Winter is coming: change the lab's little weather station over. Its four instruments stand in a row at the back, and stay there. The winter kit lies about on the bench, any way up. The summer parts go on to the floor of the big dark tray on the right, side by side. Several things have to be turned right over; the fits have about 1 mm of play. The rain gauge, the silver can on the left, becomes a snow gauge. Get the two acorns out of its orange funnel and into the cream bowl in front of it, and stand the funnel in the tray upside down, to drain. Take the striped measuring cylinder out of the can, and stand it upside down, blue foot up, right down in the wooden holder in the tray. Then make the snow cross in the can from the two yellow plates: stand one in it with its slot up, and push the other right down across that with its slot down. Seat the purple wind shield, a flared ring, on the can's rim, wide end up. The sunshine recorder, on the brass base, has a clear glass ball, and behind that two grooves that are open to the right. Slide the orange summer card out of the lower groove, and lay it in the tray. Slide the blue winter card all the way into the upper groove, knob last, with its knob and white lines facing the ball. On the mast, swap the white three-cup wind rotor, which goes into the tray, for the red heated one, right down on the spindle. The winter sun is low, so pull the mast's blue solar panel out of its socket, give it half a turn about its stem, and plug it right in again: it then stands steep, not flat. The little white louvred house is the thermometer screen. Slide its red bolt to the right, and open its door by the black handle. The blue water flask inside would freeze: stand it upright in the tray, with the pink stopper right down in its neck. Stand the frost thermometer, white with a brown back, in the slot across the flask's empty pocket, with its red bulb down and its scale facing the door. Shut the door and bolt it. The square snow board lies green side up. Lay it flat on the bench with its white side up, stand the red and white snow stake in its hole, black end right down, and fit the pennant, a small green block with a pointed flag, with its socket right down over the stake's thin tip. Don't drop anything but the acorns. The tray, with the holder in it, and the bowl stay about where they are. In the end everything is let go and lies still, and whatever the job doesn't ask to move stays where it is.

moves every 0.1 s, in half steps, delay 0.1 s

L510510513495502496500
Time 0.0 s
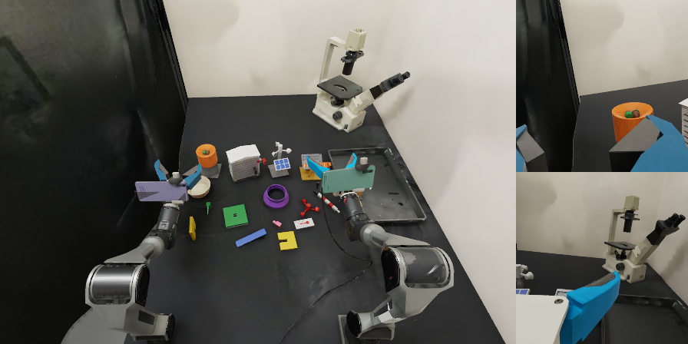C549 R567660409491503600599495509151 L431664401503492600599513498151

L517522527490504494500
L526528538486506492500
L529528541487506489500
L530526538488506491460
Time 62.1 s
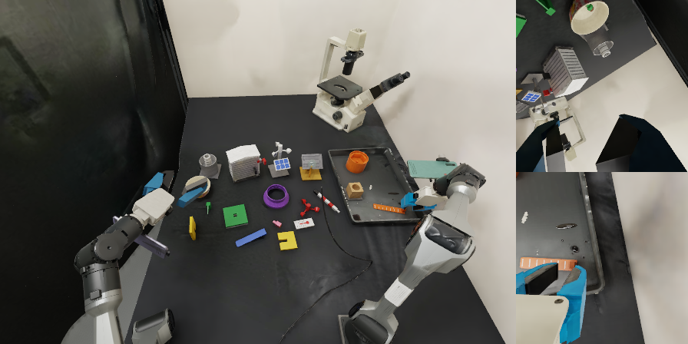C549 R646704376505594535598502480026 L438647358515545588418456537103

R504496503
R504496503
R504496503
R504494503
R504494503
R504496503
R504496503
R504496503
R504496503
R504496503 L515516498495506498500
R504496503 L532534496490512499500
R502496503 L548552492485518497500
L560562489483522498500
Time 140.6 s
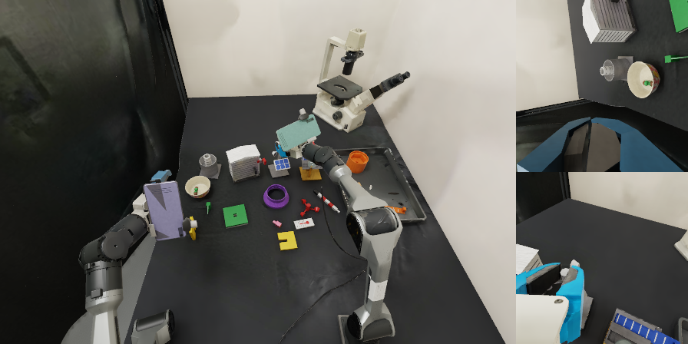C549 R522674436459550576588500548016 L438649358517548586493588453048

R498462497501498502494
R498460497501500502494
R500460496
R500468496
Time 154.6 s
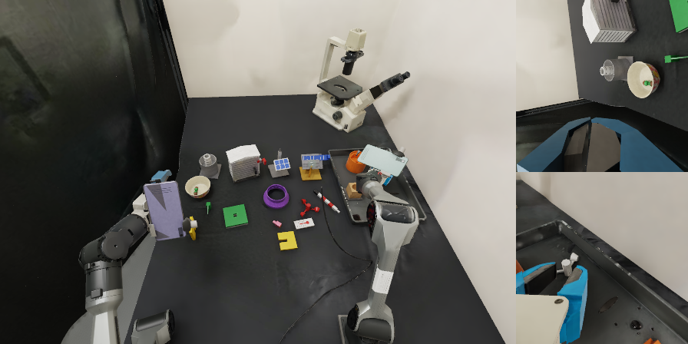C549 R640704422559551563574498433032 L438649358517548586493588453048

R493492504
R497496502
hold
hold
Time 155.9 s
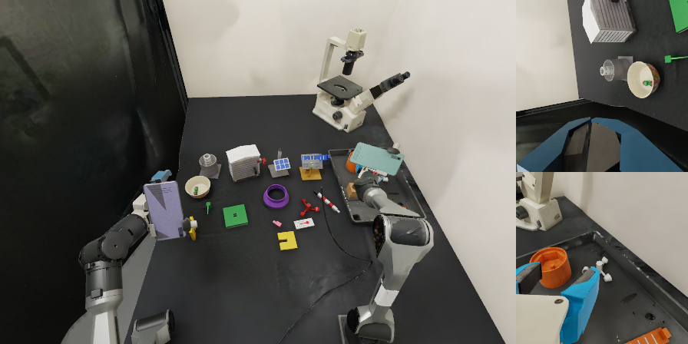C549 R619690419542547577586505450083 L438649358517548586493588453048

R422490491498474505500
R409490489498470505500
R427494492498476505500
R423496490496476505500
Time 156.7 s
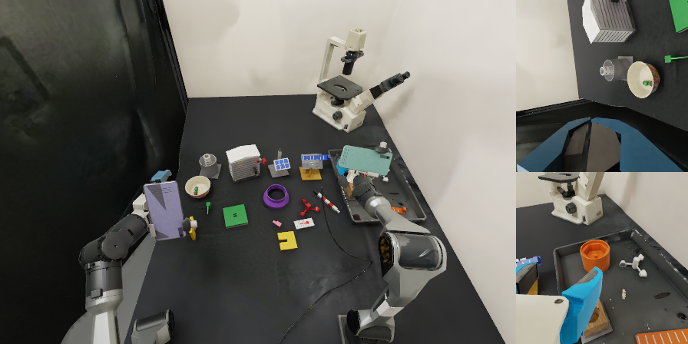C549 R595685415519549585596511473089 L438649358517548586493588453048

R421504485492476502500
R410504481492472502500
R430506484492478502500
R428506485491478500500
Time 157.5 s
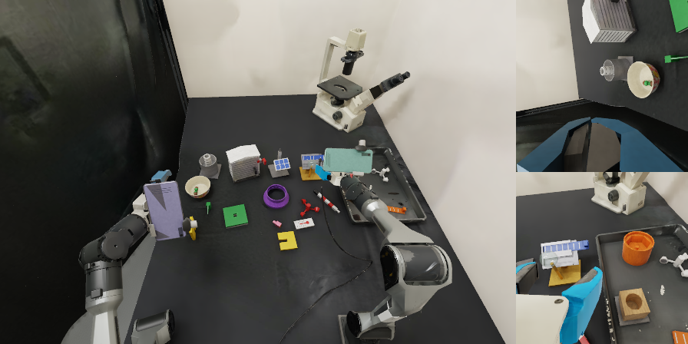C549 R570685410496556583599513496089 L438649358517548586493588453048

R423494497491478496500
R412492498490476494500
R430496498491482496500
R432504501489484492500
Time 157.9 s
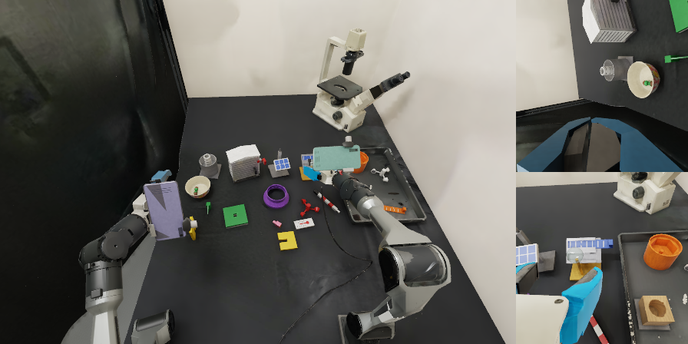C549 R557683409486559580599512508089 L438649358517548586493588453048

R427510504488484491500
R420512508486484492500
R437514505489486492500
R441516512490490490500
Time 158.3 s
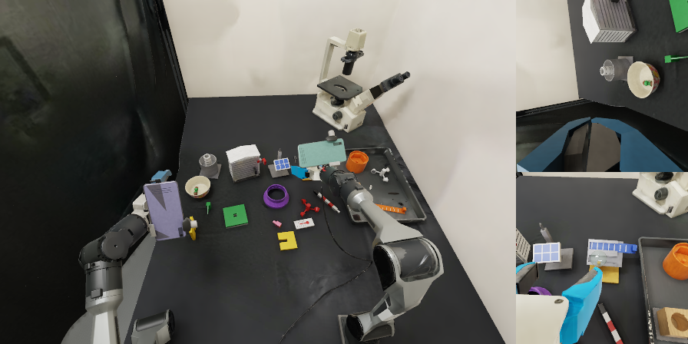C549 R545682410481563576598509517089 L438649358517548586493588453048

R440516520491490489500
R442516523493494488500
R455514518494494490500
R469516517495498491500
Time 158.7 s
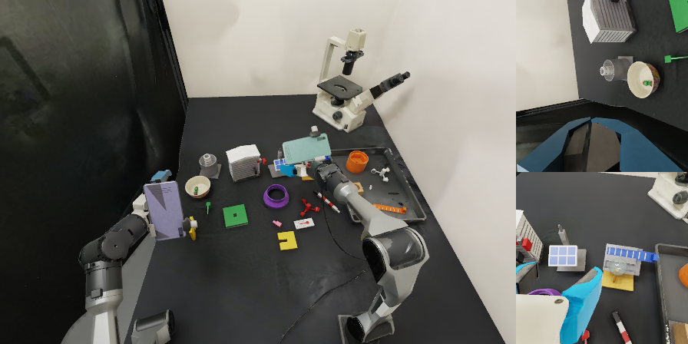C549 R534683412480566573597505522089 L438649358517548586493588453048

R477518520496498493500
R484518520497500495500
R487518518497500495500
R487516514497500495500
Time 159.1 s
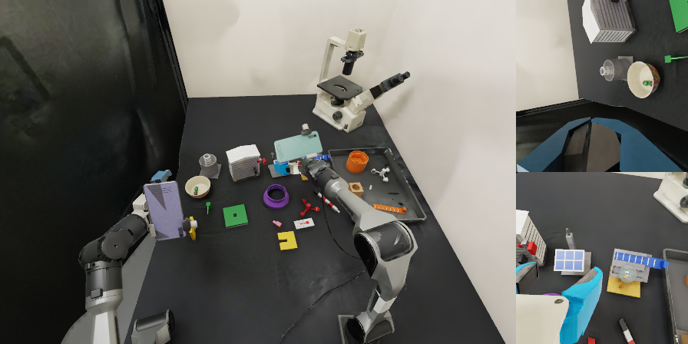C549 R529684415481567572597503523089 L438649358517548586493588453048

R491514512
R493516513
R496518514
R497520515
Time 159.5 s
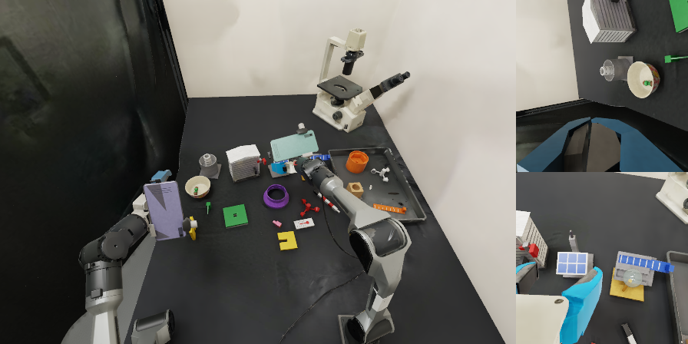C549 R527685417481567572597502524089 L438649358517548586493588453048

R498518513
R500514509
R503510505
R504510503
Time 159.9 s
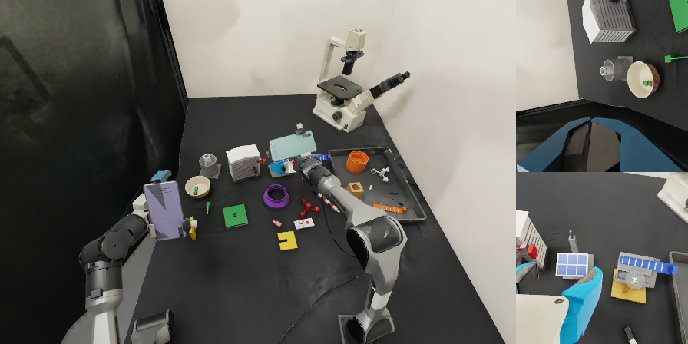C549 R526686418481567572597502524089 L438649358517548586493588453048

R505508504
R505508504
R505510504
R504510503
R504510503
R504510503
R504510503
R504510503
R504510503
R504510503
R501520513
R496528523
R497526520
R497524520
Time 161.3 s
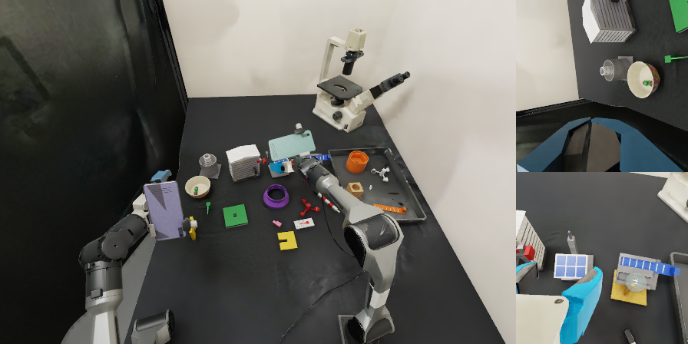C549 R526688420482567572597501523089 L438649358517548586493588453048

R497518520
R497512520
R497512520
R497510520
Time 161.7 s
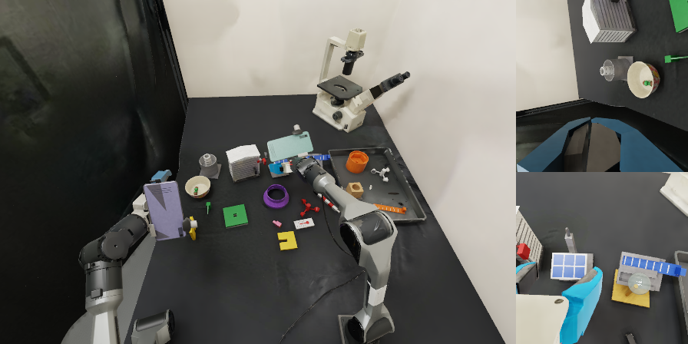C549 R525692422482569571597501523089 L438649358517548586493588453048

R498510522
R498506517
R498506517
R498506517
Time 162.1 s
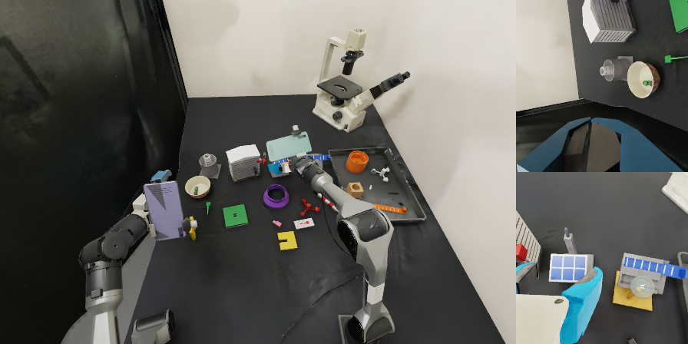C549 R525693424482569570597501523089 L438649358517548586493588453048

R500504516
R501502513
R501500511
R502500508
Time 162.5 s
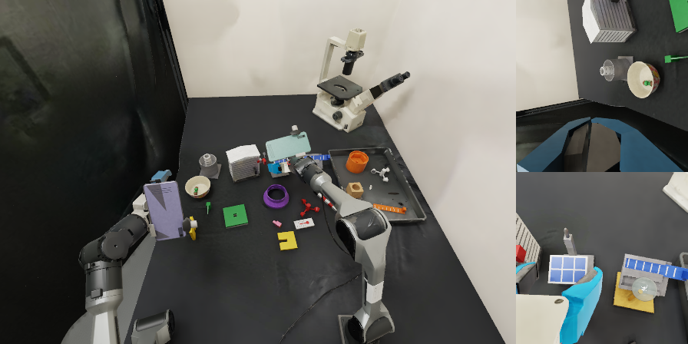C549 R524694425482569570597501524089 L438649358517548586493588453048

R502498508
R502500508
R502500508
R502500508
R502500508
R504500507
R503500505
R505498504
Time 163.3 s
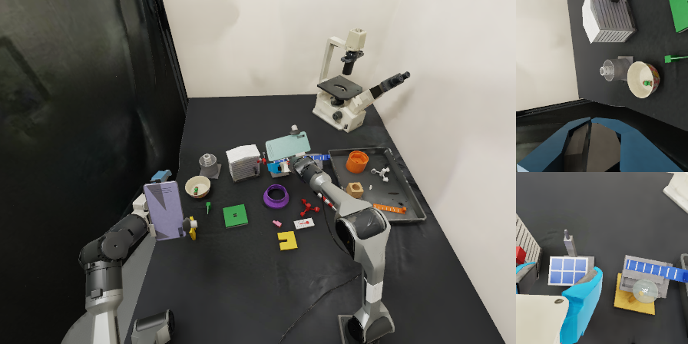C549 R524694425482568571597501524089 L438649358517548586493588453048

R505498504
R504500503
R505500502
R505502502
R505502502
R505500502
R505502502
R505502502
R505502502
R505502502
R505502502
R505502502
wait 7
R499500498502500499492
R499500498502500499492
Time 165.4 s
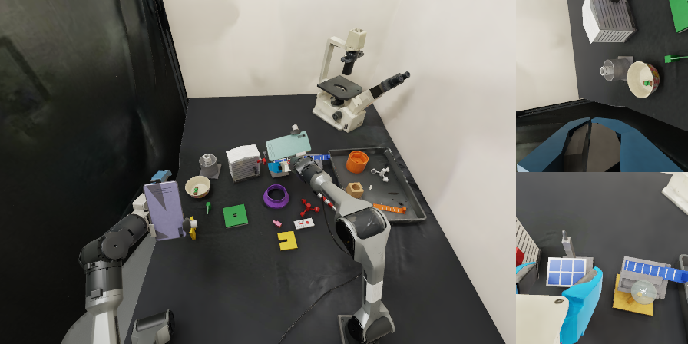C549 R524694426482568571597501523089 L438649358517548586493588453048

R499498494500500500485
R498494488500500500485
R497492483498500501485
R498488480498500501485
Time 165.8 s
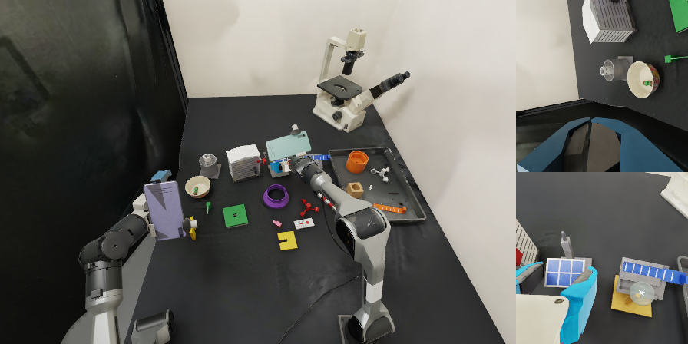C549 R525694426483568572597500524068 L438649358517548586493588453048

R497482479500498500485
R496480477500500500485
R495480478498500501492
R497480479498500501492
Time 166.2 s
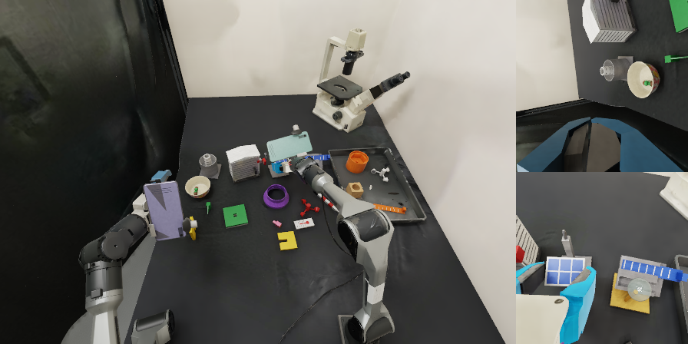C549 R526693425483568572597499524064 L438649358517548586493588453048

R499480478500500500492
R496480477
R497480479
R497480479
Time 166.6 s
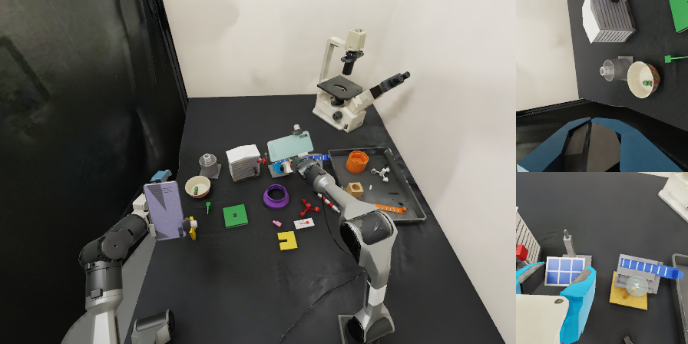C549 R526691422483568572597499524064 L438649358517548586493588453048

R497482479
R498482476
R496486480
R496490484
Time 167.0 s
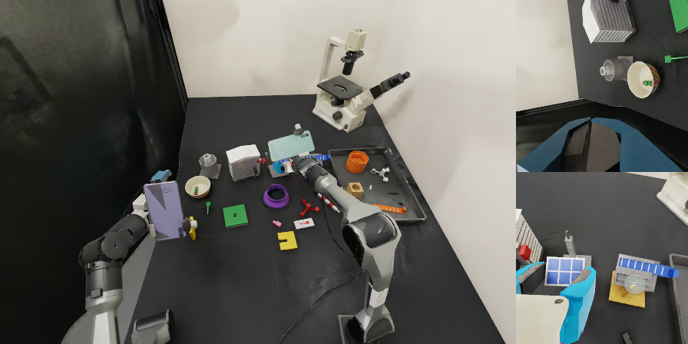C549 R527689421483567572597499524064 L438649358517548586493588453048

R495492487
R495494487
R493494488
R494494490
R494494490
R494492490
R494494490
R494494490
R494494490
R494492490
R494492490
R496494489499494494490
R495494487500488488490
R495494487503482480490
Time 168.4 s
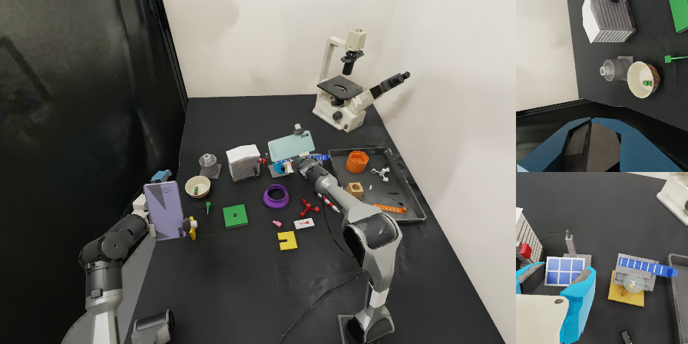C549 R527689420483568572597497525064 L438649358517548586493588453048

R496492489503478476490
R498492488504472470490
R497492486504470466490
R496488489505468463490
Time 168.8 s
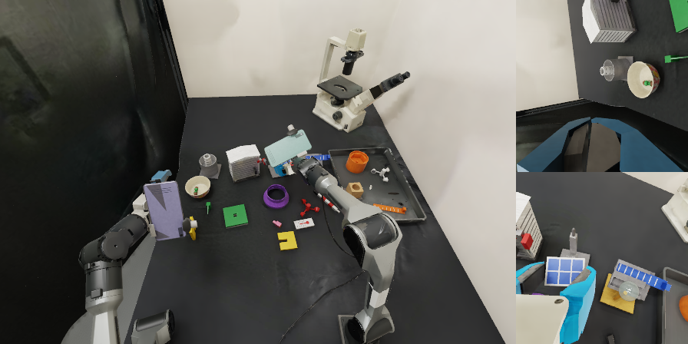C549 R527690420484569571591483537064 L438649358517548586493588453048

R498488488506468462490
R497484490506466462490
R494484490506466462490
R494484490506466462490
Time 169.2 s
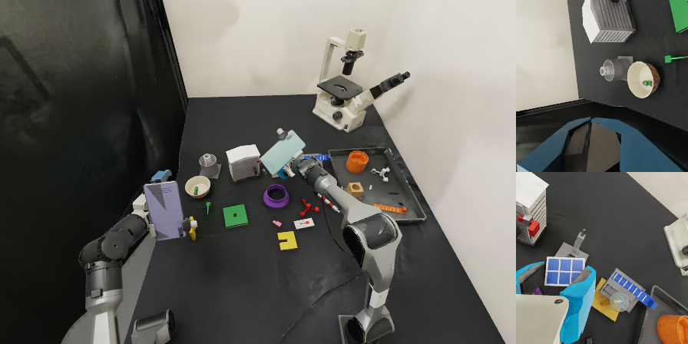C549 R528690419486571569577464552064 L438649358517548586493588453048

R494484490506466465490
R495482491507466464490
R496480493507464464490
R496482493506466462490
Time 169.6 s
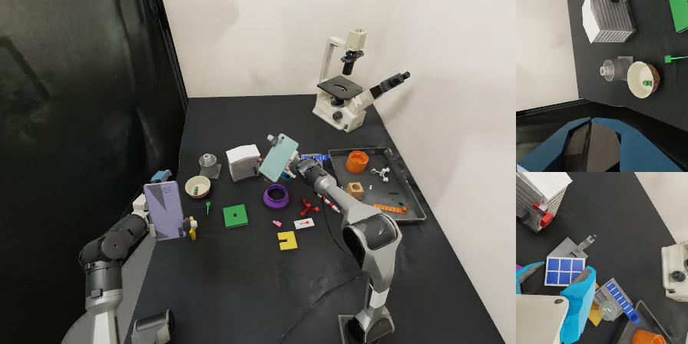C549 R529690418487571569557448564064 L438649358517548586493588453048

R495484491506464462490
R497484490505466463490
R496482493506464462490
R496482493507464464490
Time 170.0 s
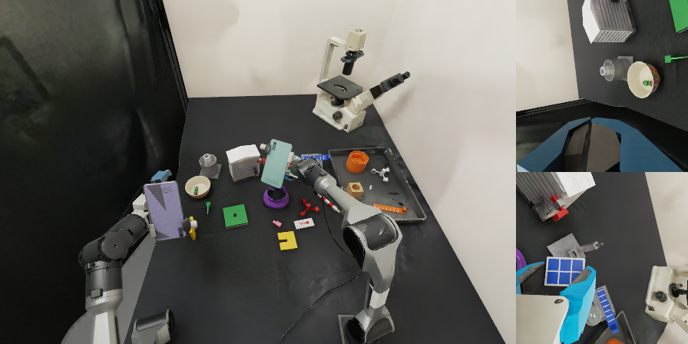C549 R530690418488572568531437572064 L438649358517548586493588453048

R494480494507464464490
R493480492507464464490
R495484491507464464490
R498486492507464464490
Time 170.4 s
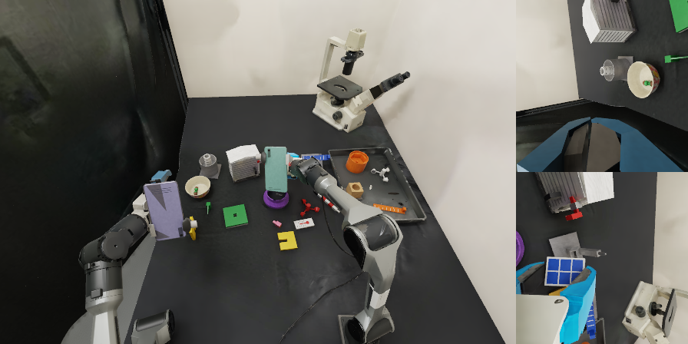C549 R530689419489572569503431572064 L438649358517548586493588453048

R497488490505464463490
R495490491505464463490
R498488492505464463490
R499486494507464464490
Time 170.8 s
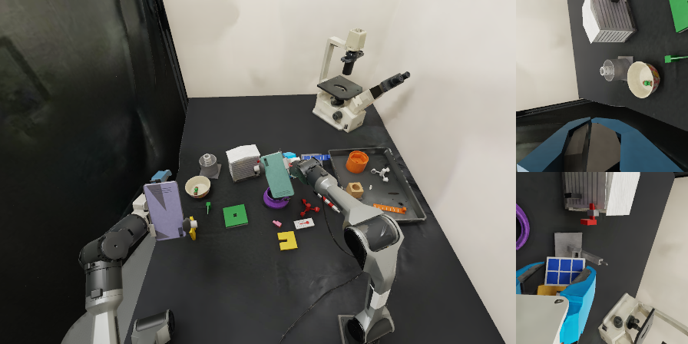C549 R529688418489572569474431568064 L438649358517548586493588453048

R499484494507464464490
R501484493508464466490
R501486493507464464490
R501488493507464464490
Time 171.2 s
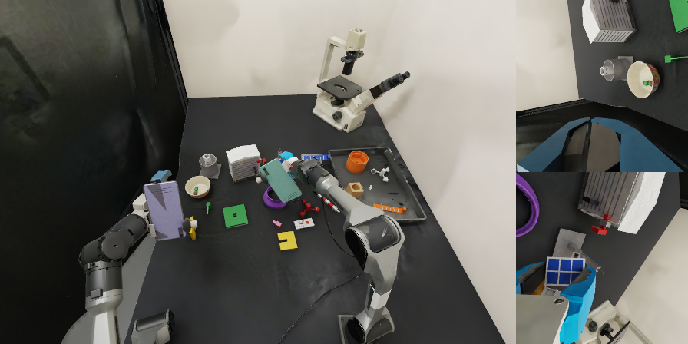C549 R529687418489571569448436557064 L438649358517548586493588453048

R501490493507464464490
R500490491507464464490
R500490491506464465490
R499490489507464467490
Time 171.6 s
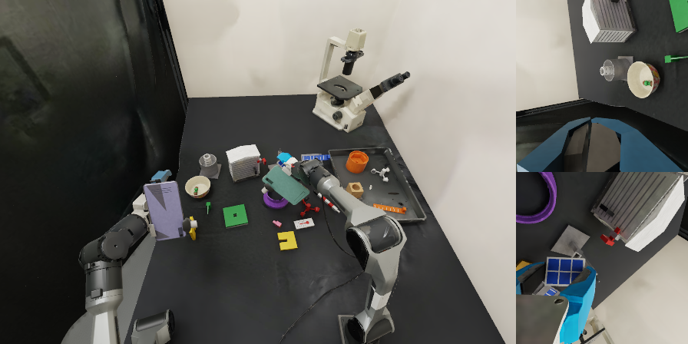C549 R529687419489571570426447541064 L438649358517548586493588453048

R497490490507464467490
R497488490508464466490
R496488493508464466490
R495490491508464466490
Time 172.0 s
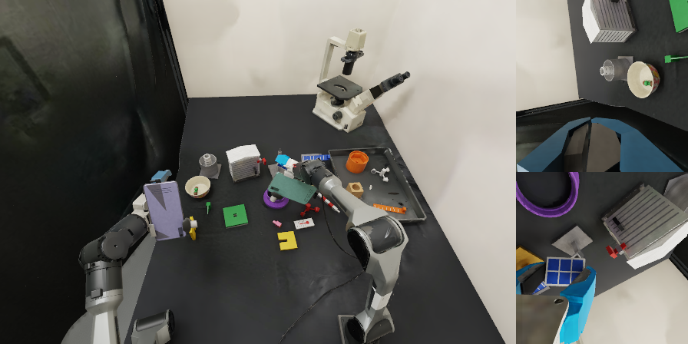C549 R529687418487570570411461523064 L438649358517548586493588453048

R495492491507462467490
R495494491507462467490
R493496492507462467490
R494498497508464468490
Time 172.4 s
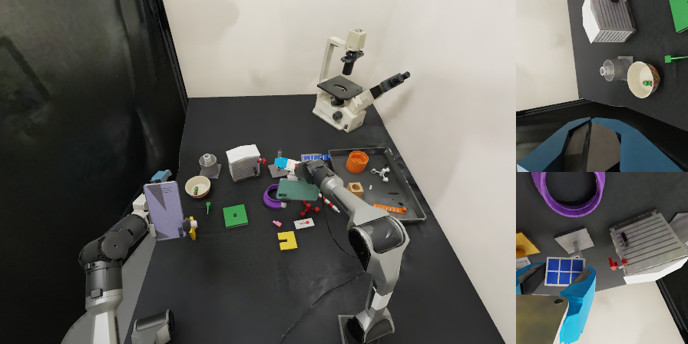C549 R529687418485570570402479501064 L438649358517548586493588453048

R493500499509466470490
R493504504507472476490
R492510507504476479490
R491514509504484486490
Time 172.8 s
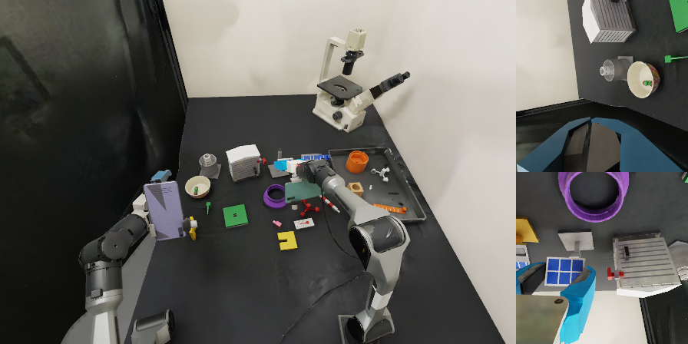C549 R528688419484570570402496482064 L438649358517548586493588453048

R492508514503492494490
R491502517
R492496514503498501490
R493492516
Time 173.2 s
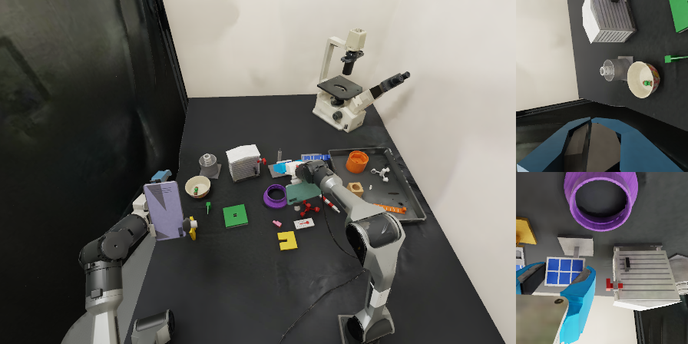C549 R528691420484571569403500477064 L438649358517548586493588453048

R491494517
R493494513
R493492508
R494488506
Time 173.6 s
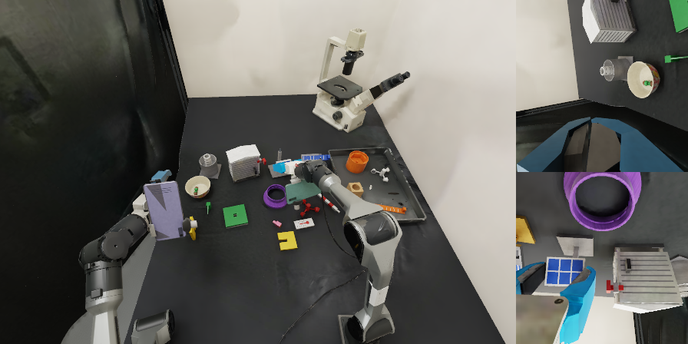C549 R527693421484571569403501476064 L438649358517548586493588453048

R494488506
R494488506
R494488506
R494488506
R494488506
R496488505
R497492502
R498494501
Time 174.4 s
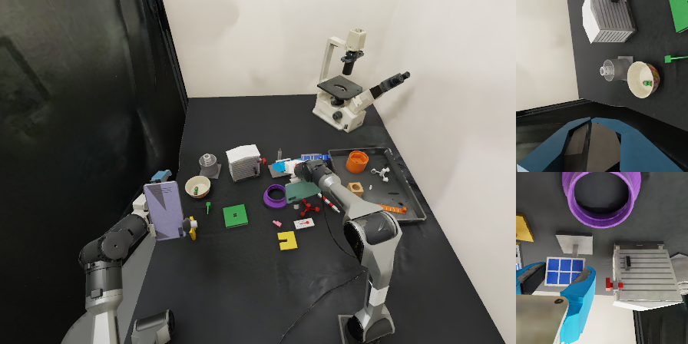C549 R527692422483570569403500476064 L438649358517548586493588453048

R498496501
R500496500
R500496500
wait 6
R498498501
R497498502
R497496502
R498498501
hold
R499504498
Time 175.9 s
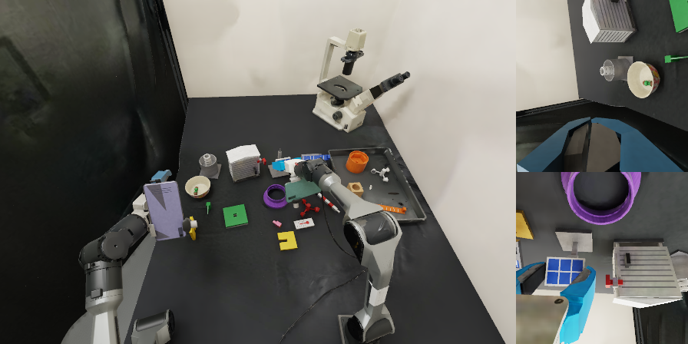C549 R527690423483570570403500476064 L438649358517548586493588453048

R498506501
R498506501
R499508503
R499510503
R497510504
R497510504
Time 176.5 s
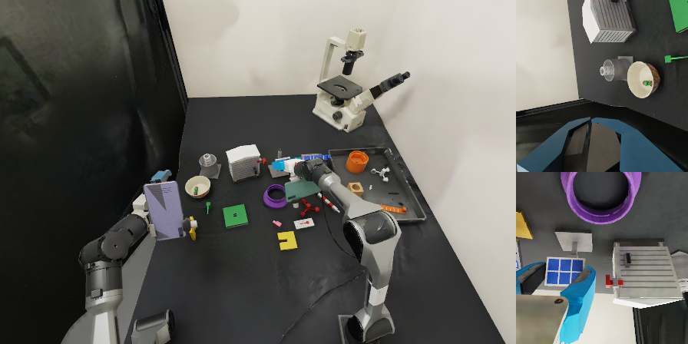C549 R526691423483570570403500476064 L438649358517548586493588453048

R498512505
R498516505
R497516506
R497518506
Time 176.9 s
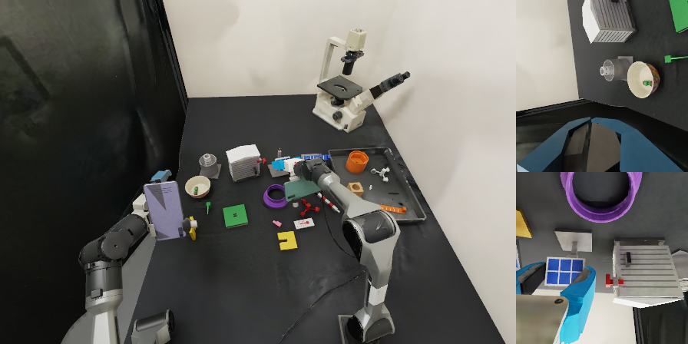C549 R526691424483569570403500476064 L438649358517548586493588453048

R497520504
R498520501
R500520500
R499518498
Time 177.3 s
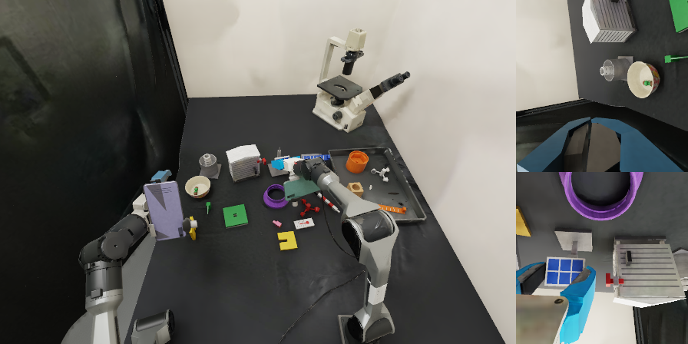C549 R526691425483569571403500476064 L438649358517548586493588453048

R501518497
R501518497
R501518497
R501518497
R501518497
R501520497
R501518497
R501518497
R501518497
R499516498
R497516499
R499516498
R501516497
R503514498
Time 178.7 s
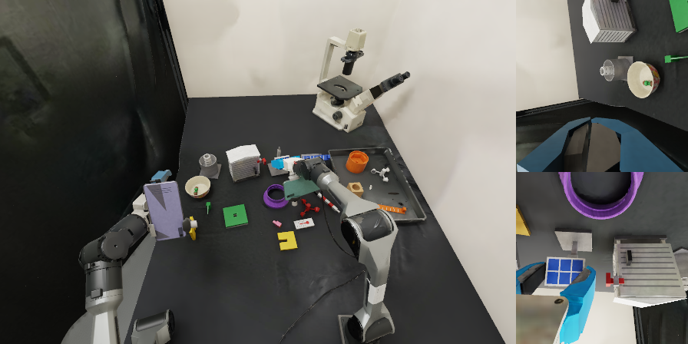C549 R526691426483569571403500476064 L438649358517548586493588453048

R505512502
R505512502
R506512499
R501514493
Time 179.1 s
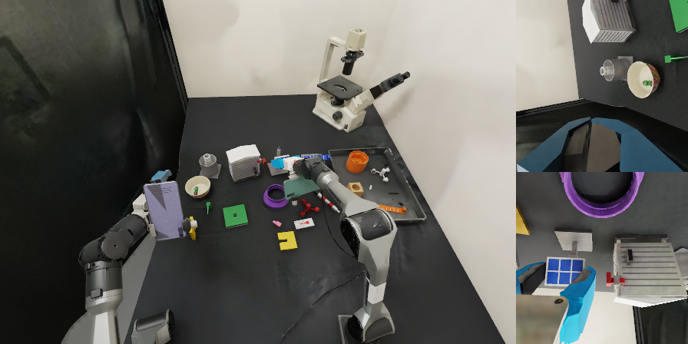C549 R526691426482569571403500476064 L438649358517548586493588453048

R496516489
R498518488
R496518489
R501514493
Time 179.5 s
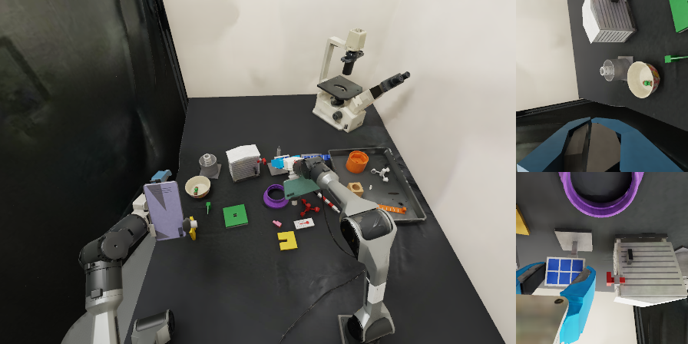C549 R526691426482569571403499476064 L438649358517548586493588453048

R503510496
R502512495
R500512496
R497514490
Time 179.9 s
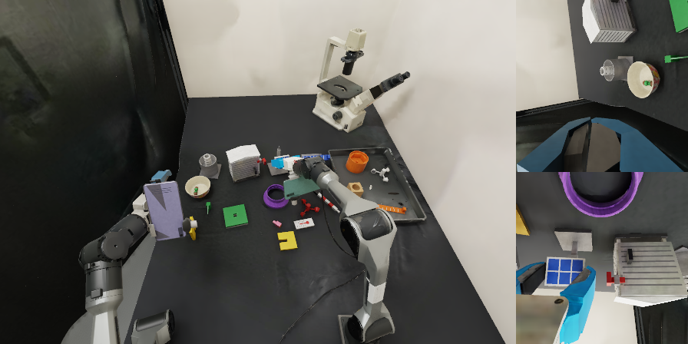C549 R526691426482569571403499476064 L438649358517548586493588453048

R493516488
R493516488
R496516489
R499512494
R501508497
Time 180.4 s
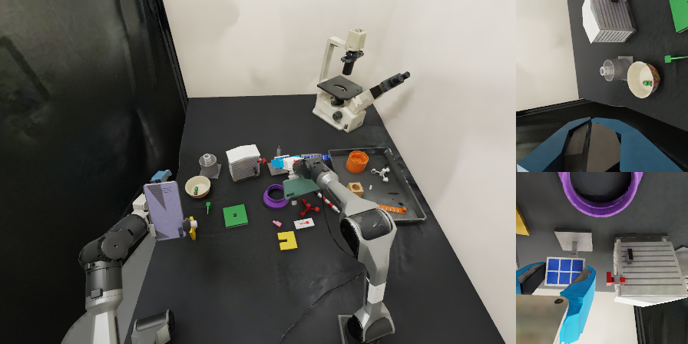C549 R526691426483569571403499477064 L438649358517548586493588453048

R500510496
R497510495
R493512492
R489514488
R490514490
R494514490
